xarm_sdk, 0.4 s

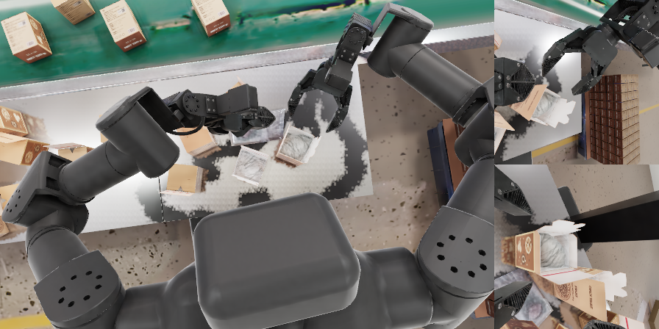R 297 -154 123, -64 38 -67, 52 86 -1, 91. L 306 -53 211, -3 -71 -70, -100 4 0, 0. Camera 159 6 994, 6 0 -100, -13 -99 -1
right.set_servo_cartesian([297.0, -153.7, 122.8, -179.5, -48.1, 148.5])
right.set_gripper_position(718)
left.set_servo_cartesian([305.7, -53.2, 210.7, 179.8, -45.4, -92.3])
left.set_gripper_position(0)

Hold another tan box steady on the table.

right.set_servo_cartesian([283.1, -145.2, 99.6, -179.4, -47.9, 148.3])
right.set_gripper_position(728)
left.set_servo_cartesian([306.2, -54.6, 208.8, 180.2, -45.0, -93.4])
